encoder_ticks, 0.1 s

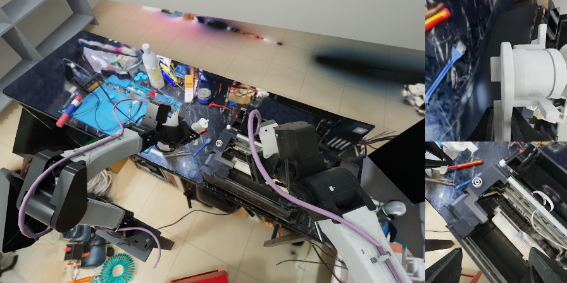R joints 44 95 99 -54 -1 -1, 315 -4 286, 45 46 -76, 71 -70 0, 54. L joints 2 85 48 -12 33 -42, 373 233 130, 57 -52 -64, 27 -61 74, 11. Camera 48 8 783, 45 21 -87, 43 -90 0
2543,3131,3173,1438,2037,2037,54,2071,3016,2592,1914,2420,1568,11

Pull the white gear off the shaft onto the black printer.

2574,3179,3164,1544,2027,2042,54,2091,2935,2506,2040,2546,1513,0
